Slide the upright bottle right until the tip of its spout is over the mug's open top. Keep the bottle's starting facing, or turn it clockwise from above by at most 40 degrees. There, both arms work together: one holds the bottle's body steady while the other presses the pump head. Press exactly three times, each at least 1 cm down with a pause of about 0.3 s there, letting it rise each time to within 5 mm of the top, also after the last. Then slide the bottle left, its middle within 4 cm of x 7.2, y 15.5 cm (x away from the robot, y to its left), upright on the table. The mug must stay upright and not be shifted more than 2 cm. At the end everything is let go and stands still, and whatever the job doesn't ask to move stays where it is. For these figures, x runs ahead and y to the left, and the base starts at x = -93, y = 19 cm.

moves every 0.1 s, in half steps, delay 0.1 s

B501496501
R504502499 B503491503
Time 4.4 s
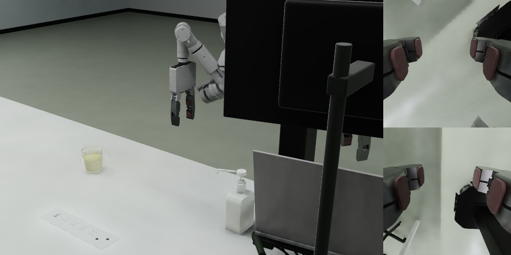C522 R488722838499600500563500578101e535676827 L650694684503600508480493598102e687652690 E500534

R504502499 B505486504
B507483505
B507482505
B508482506
B507482506
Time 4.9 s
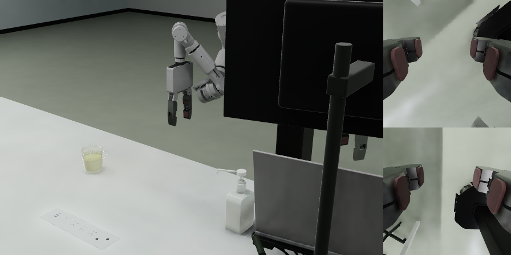C522 R483722838499600500562500578101e531676828 L646694686503600508479493598102e685652692 E500534

B507482506
B507482506
B507482506
B508482506
B508482507
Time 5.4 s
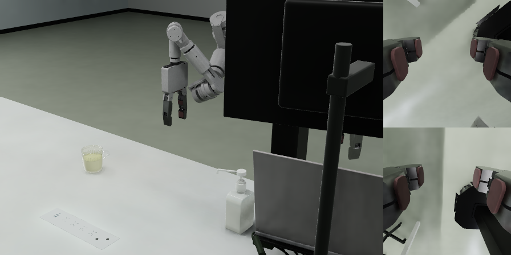C522 R477723838500600500561500579101e525676828 L642694688503600508478493597102e681652695 E500534

B508482507
B508482506
B507482506
B507481506
B507481506
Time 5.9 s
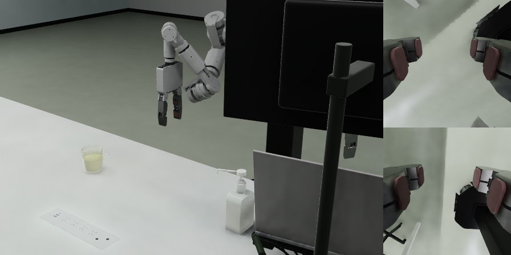C522 R471723838500600500560500580101e519676829 L638694690502600508477493597102e676652697 E500534

B507481507
B508482507
B508482506
B508482507
B507482507
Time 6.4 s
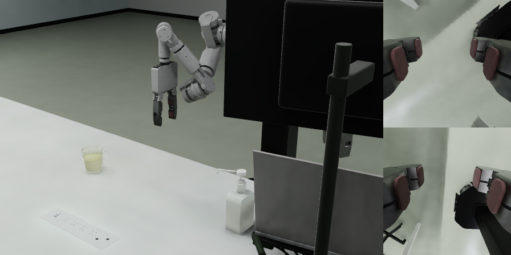C522 R465723837500600500559500581101e513676829 L634694692502600508475493597102e672652700 E500534

B507482506
B507482506
B507482506
B507482506
B507482506
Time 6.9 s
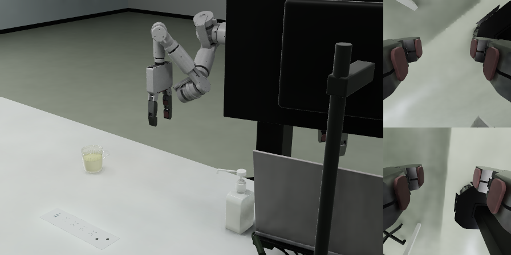C522 R459723837500600500558500582101e507676829 L630694694502600508474493596102e668652702 E500534

B508482507
B508482507
B508481507
B507481506
B507481506
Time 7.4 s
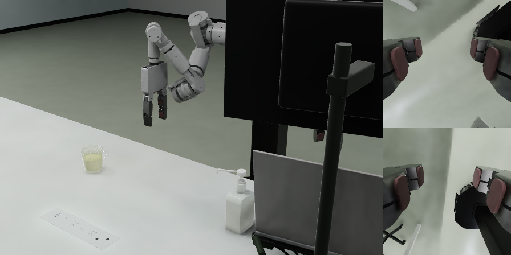C522 R453723836500600500557500582101e502676829 L626694696502600508472493596102e664652704 E500534

B507482506
B507482506
B507482506
B507482507
B508482507
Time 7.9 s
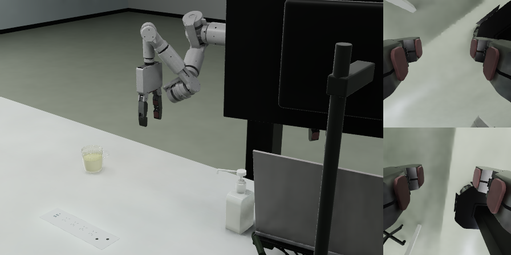C522 R447723836500600500556500583101e496676830 L622694698502600508471493596102e660652707 E500534

B508482506
B508482506
B507482506
B507482506
B507482507
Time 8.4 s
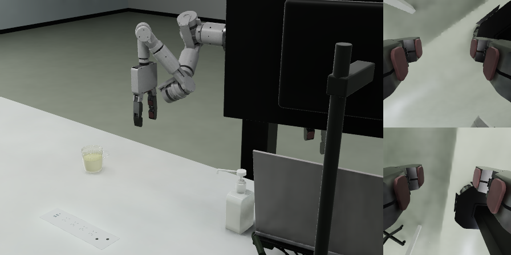C522 R441723835500600500554500584101e490676830 L618694699502600508470493595102e656652709 E500534

B507482507
B507481507
B507481507
B508481506
B508482506
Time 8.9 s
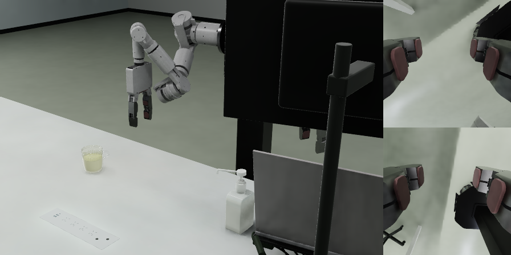C522 R435723835500600500553500585101e484676829 L614694701502600508469493595102e651652711 E500534

B508482506
B507482506
B507482506
B507482506
B507482507
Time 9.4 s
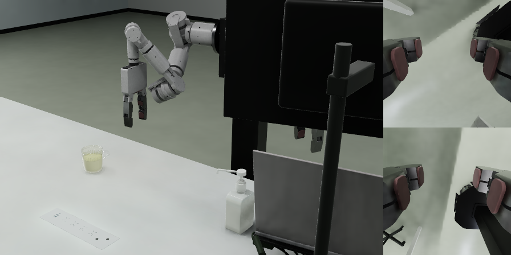C522 R429723834500600500552500585101e478676829 L610694703502600508467493594102e647652714 E500534

B507482507
B507481506
B507481506
B508481507
B508482506
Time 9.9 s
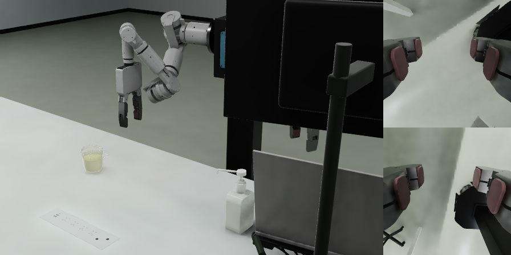C522 R423723833500600500551500586101e472676829 L605694704502600508466493594102e643652716 E500534

B508482506
B507482507
B507482507
B507482506
B507482506
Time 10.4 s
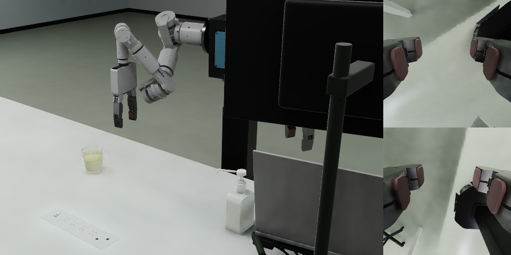C522 R417723832500600500550500587101e466676829 L601694706501600508465493593102e638652718 E500534

B507482506
B507482506
B507481507
B507481507
B506486505
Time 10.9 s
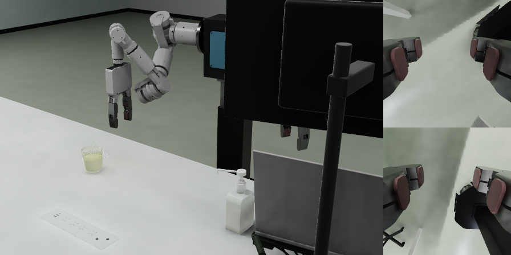C522 R412723831500600500549500587101e461676829 L597694707501600508463493593102e635652719 E500534

B504491503
B502495502
hold
hold
hold
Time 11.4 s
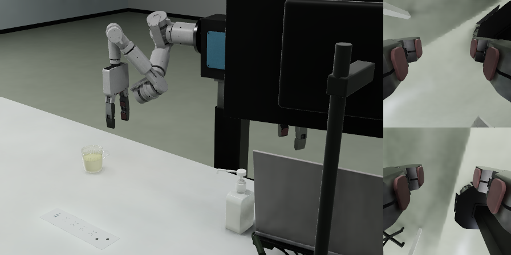C522 R409723830500600500548500588101e458676828 L596694708501600508463493593102e634651720 E500534

hold
R493490488500496504500 L491500491497498504500
R486482478497494508500 L484498482496498505500
R479470464495490512500 L476498472495496507500e538478491
R473460453497486515500e486494496 L470496464492494511500e547476491
R467454443497484520500e486496496 L470496452489494510500
R460450437494484523500 L460496446489492513500
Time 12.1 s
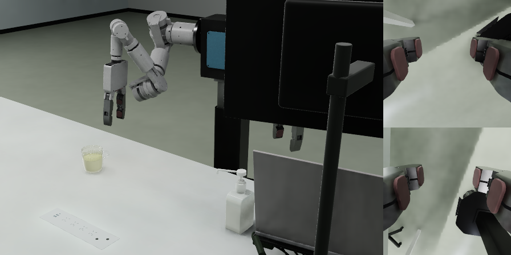C522 R403714820488599497538508592101e459674827 L589693700493600502460496592102e639649719 E500534

R462450423492480524500 L453494436486490516500
R461450412493478526500 L450494429486492516500
R460452401493476531500e495510503 L448496423485492519500
R461456394492474531500e487522509 L448496417483490520500
R460460390493472533500 L448498410483488520500
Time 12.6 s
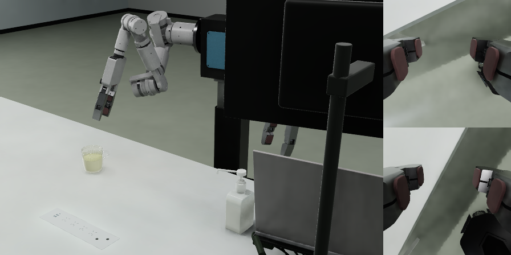C522 R393701795464592484513522597101e460674826 L575691680477596486452501588102e641651720 E500534

R467464384493472533500 L449500407483488520500
R474466376491472534500e492534520 L452502403483488520500
R477466370492472536500e481538524 L450504400483488523500
R479464369493472538500 L455506397481488524500
R490464365492470536500 L461508399483488523500
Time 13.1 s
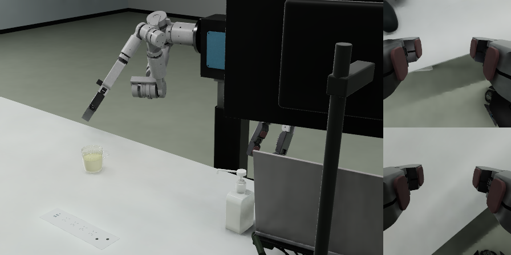C522 R385690759443574464478529593101e459682831 L560691652460585466442505581102e644660723 E500534

R500464367492470536500 L468512404483488523495e500558525
R506462368492472536500 L472514408483488523495e498566530
R514458371493472533500 L479518416483488520500
R522456373493472533500 L483520421483490520500
R528452377493474533500 L490520429484490522495
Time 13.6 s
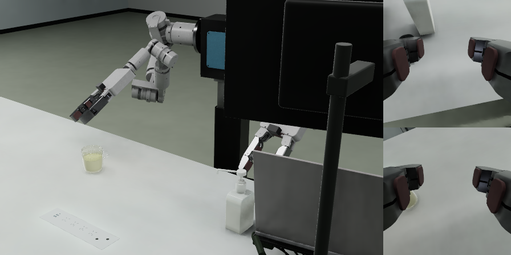C522 R388677722436549441445524580101e457688835 L552692627448567447433506574097e646675731 E500534

R532454384494476532500 L496520437486490521493
R535450391493476531500 L500520448485490519500
R537450399493478529500e500502500 L505518457486490516500
R539454410492480524500e506498499 L509524466490492515500
R541460420496480522500 L510518472490492515500
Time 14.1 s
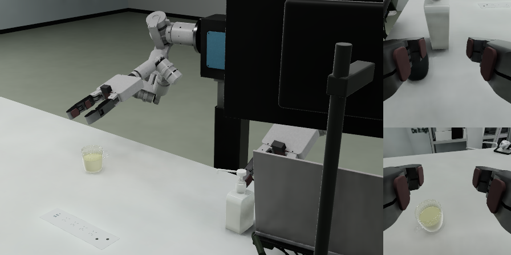C522 R397665694440527425424511564101e454689836 L552695612443549434426503567089e647690743 E500534

R536462431497484520500 L510514481490494512500e490544546
R533468442496488518500 L511516487492494511500
R526474455496490513500e507496496 L508510489494494510500
R521480467498492510500e512498498 L507512496497498506500
R510494484 L504506498
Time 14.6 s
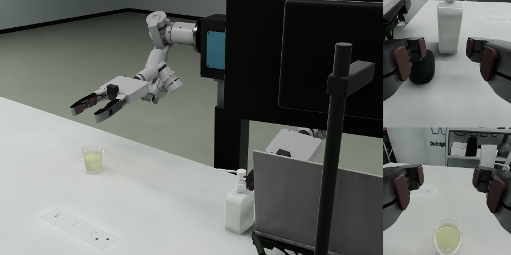C522 R406657679446516417416500555101e454688835 L555698608442539428422501563089e646698752 E500534

R503498496 L502504499
hold
hold
L487504489
L474508475
L459512460
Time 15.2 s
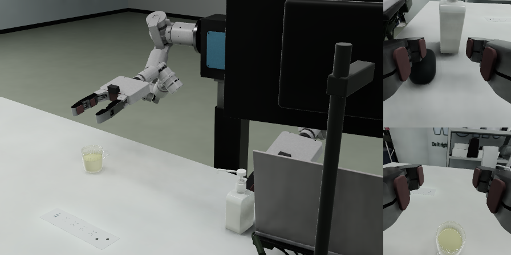C522 R406657679446516417416500554101e454688834 L553700606442539428422500563089e644697751 E500534

L447516451498502501500
L445520447
L449524445
L462524457502500499492
L470516468500500500492
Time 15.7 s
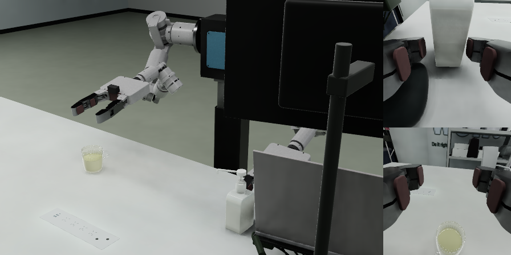C522 R406657679446516417416500554101e454688835 L541706593441538428423500564079e636692744 E500534

L485508483500500500481
L496506497500500500483
L500502500500500500506
hold
L500498500500500500507
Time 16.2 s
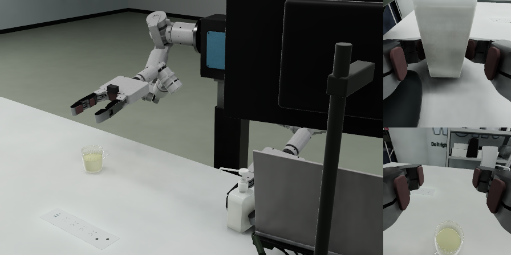C522 R406657679446516417416500555101e454688835 L538707590441538428423501564062e633689742 E500534

hold
hold
hold
hold
R504502498500498500460 L488500507500502500500
R505502497500498500460 L476502515
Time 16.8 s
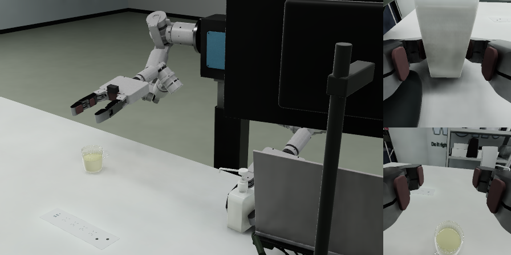C522 R406657679446516417416500554060e454688835 L537707591441538429423501564060e632690742 E500534

R505500497500500500460 L464502526500506500500
R506500495500498500460 L454500533500508500500
R508502494500498500491 L445500538500508500500
R511502494500498500500e514504502 L436500545500508500500
R512502494500496500505e515504503 L428500551500508500500
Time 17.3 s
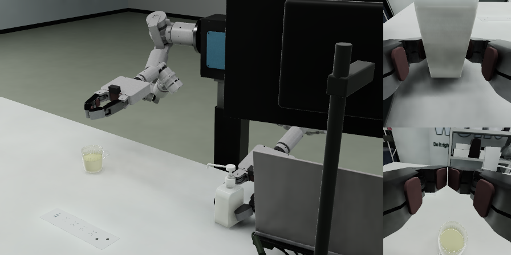C522 R408657677448516416415499553015e455688835 L525707599437538432427501569060e629691744 E500534

R512504494 L420500555500510500500
R513504491499498498500 L410500561500512500500
R515502490497496499500 L407500564500512500500
R516502492500496500500 L403500569500514500500
R516504492500496500500 L399500571500514500500
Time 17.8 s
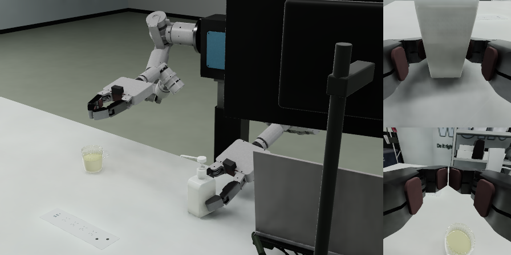C522 R413657675451515414413500550014e457688835 L502707615430538439435501576060e620692748 E500534

R517502489500496500500 L396500570500514500500
R515504490500496500500 L396500570501514502500
R517502489500496500500 L397500571500514500500
R517504489500496500500 L397502574500514500500
R516504492500496500500 L396500572500514500500
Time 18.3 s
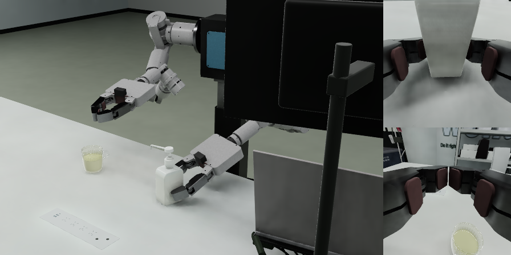C522 R417658672454515412411500546014e458688835 L475708634423538449445501584060e610691750 E500534

R516502492500496500500e514502502 L397500571500514500500
R515502490500496500500e516500501 L404498568500512500500e472480494
R517504489 L405500565500512500500e477476490
R514504493500496500500 L411500560497512499500
R514502493 L420500555500510500500
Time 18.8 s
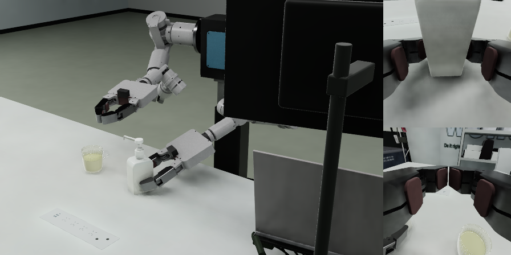C522 R421659669458515411410500543014e460688834 L449708651418538458455501589060e601686750 E500534

R511500492500496500500 L426500552500510500500
R511504492 L431498549500510500500e480468483
R509502495 L439498543500508500500e486468478
R509500495500498500500 L450500535497508499500
R507502496 L462500527500506500500
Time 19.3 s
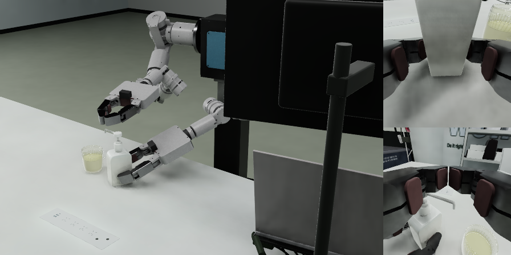C522 R423660668459516410409500541014e460688835 L432708664414538465463501593060e594679749 E500534

R504500498 L470498520500504500500
L483498511
L496500505e503492489
Le508494489
hold
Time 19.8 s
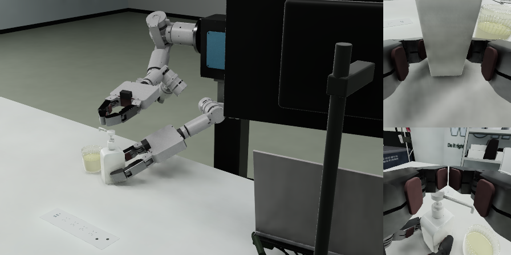C522 R424660668460516410409500541014e460688834 L427708667414538467465500593060e591676748 E500534

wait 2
L495500503
L490500507
L484500513
L481500515e496488493
L484500513e500486487
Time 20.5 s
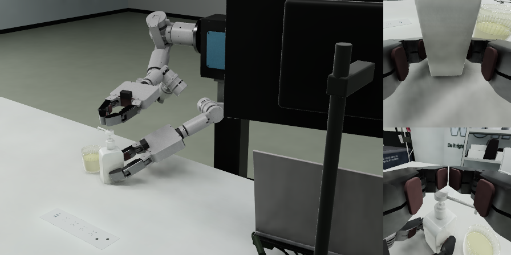C522 R424660668460516410409500541013e460688834 L424708669414538467464499593060e590676748 E500534

L488502511
L494500505
hold
hold
hold
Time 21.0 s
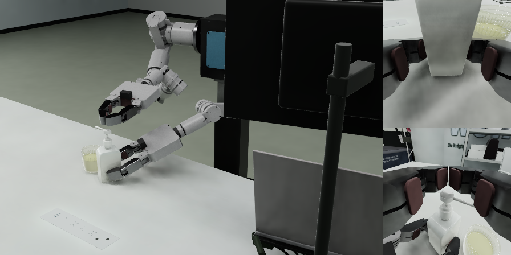C522 R424660668460516410409500541013e460688835 L423708670414538467464501593060e590674747 E500534

R503510501
R501518502
R501528502
R501534502
R500536500
R500534500
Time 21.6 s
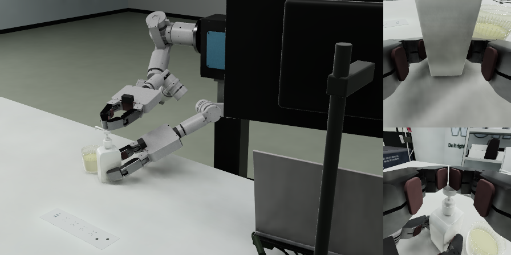C522 R426664668460514409408500540013e460690837 L423708670414538467464500593060e590674747 E500534

R498528501
R498524501
R500514500
R500506500
hold
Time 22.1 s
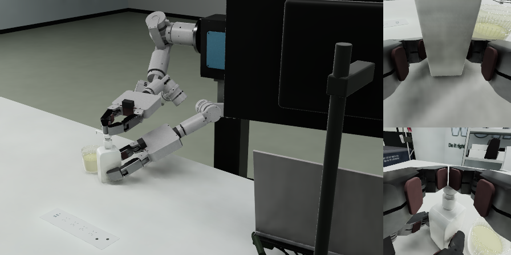C522 R426668668460514409408500540013e460692838 L423708670414538467464501593060e590674747 E500534

hold
R498492501
R497484504
R499470503
R500458500
R499472498
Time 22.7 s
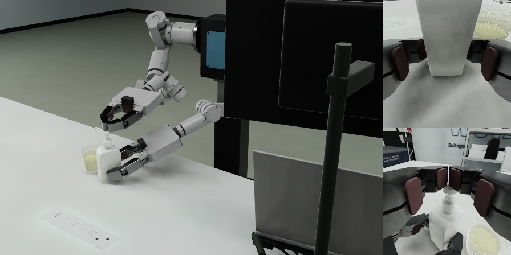C522 R425664668460515410409500540014e460691837 L423708670414538467464500593060e590674747 E500534

R500490500
R500520500
R500540500
R500540500
R498534501
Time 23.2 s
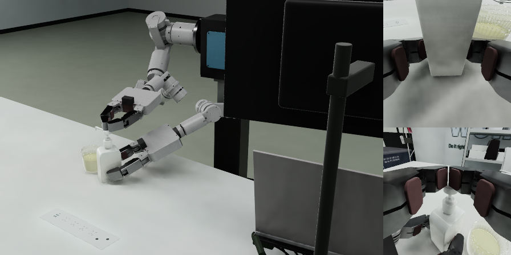C522 R426666668460514409408500540014e460691837 L423708670414538467464500593060e590674747 E500534

R498522501
R498508501
hold
hold
R498492501
R498480501
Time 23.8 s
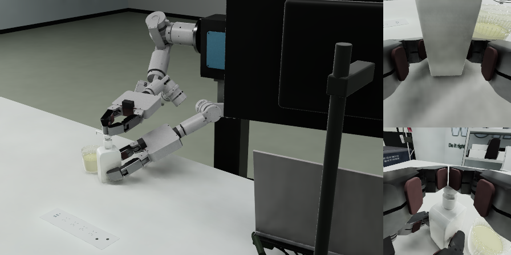C522 R426668668460515409408500540014e460692838 L423708670414538467464501593060e590674747 E500534

R500466500
R500456500
R500472500
R502492499
R500520500
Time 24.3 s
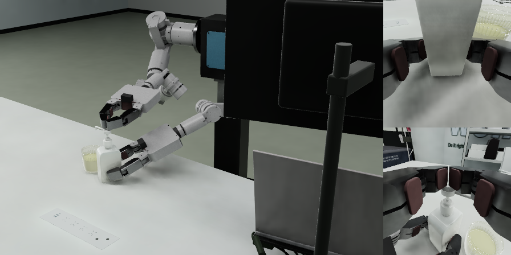C522 R425663668460515410409500541013e460690836 L423708670414538467464501593060e590674747 E500534

R500540500
R498540501
R498532501
R498520501
R498508501
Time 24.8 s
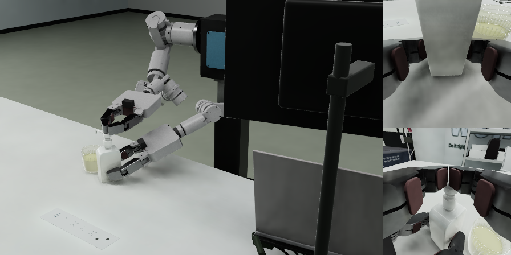C522 R426669668460514409408500540013e460692838 L423709670414538467464501593060e590674747 E500534

hold
hold
R498492501
R498480501
R500462500
R500450500
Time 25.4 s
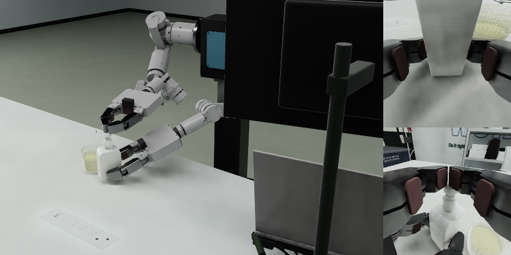C522 R426665668460515409408500540014e460691837 L423708670414538467464501593060e590674747 E500534

R500468500
R500492500
hold
hold
R485482510500502500500 L518502491
R471466522500506500500 L535504482500498500500
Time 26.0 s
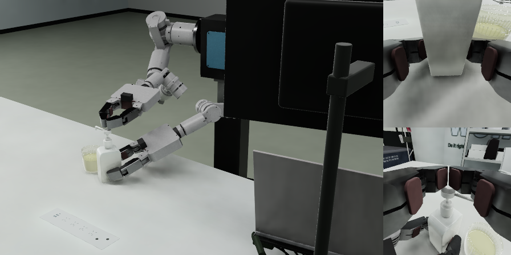C522 R424662669460516410409500541013e460689836 L424708670414538467465500594060e593676747 E500534

R452466534500510500540 L561504466500494500500
R439474543500514500540 L575502458500492500500
R428482552497516499540 L589506451500492500500e575526474
R420488558499518498540 L600502445500492500500e583524472
R418496559500518500528 L602506444499492498500
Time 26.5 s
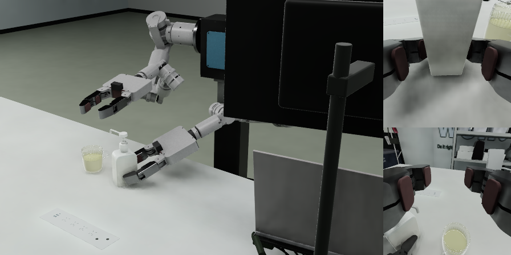C522 R406654681448515416415500553090e458689836 L444708659416538462459501591060e607682743 E500534

R418500559500518500511 L602504444500492500500
R424502553500518500500 L594504451500492500500
R432500547500516500500 L586504453500492500500
R447500537500512500500 L565500464
R462500527500508500500 L548504475500496500500
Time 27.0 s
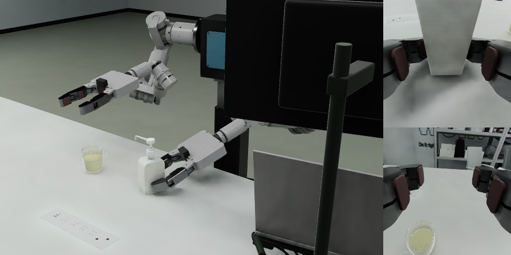C522 R388654694436515425424500565101e455691838 L467709647418538456453500588060e623686740 E500534

R482502514e481502503 L525500487
R495502503e485500501 L505502497
hold
hold
hold
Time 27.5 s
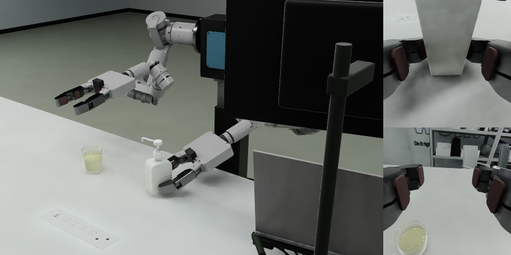C522 R385655696434516426425500566101e452692838 L470709645419538455452501588060e626686739 E500534

hold
L500502500500500500515
L500504500500500500515
L501502502500500500534
L503500501500500500534
L514496506500500500510
L525490514
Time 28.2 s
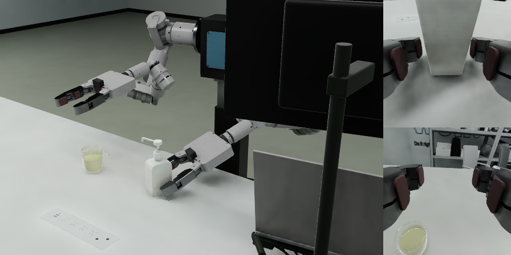C522 R385655696434516426425500566101e452692838 L471707646418537455452500588102e629687740 E500534

L541482522
L551478528
L556476529
L556478529
L546482523
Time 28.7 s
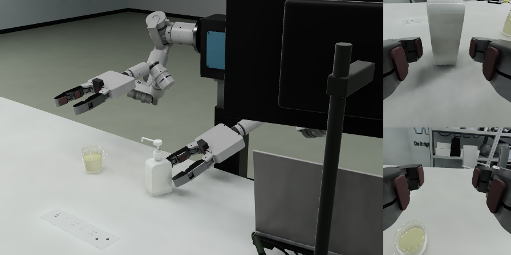C522 R385655697434516426425500566101e452692839 L483701653418537456452500588101e639690741 E500534

L534488518
L518494509
L504500503
L500500500
hold
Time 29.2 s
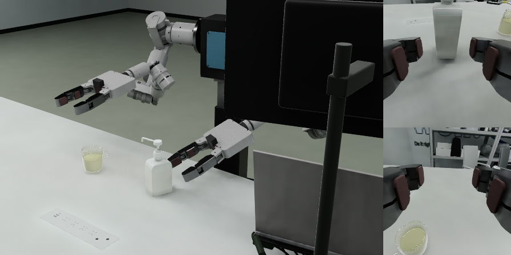C522 R385655696435516426425500566101e452692838 L488700655419537455452501588101e644691742 E500534

hold
hold
hold
hold
hold
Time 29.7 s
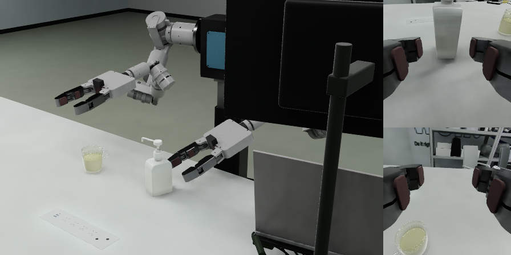C522 R385655696435516426425500566101e452692838 L488700655419537455452501588101e644691742 E500534

hold
hold
hold
hold
hold
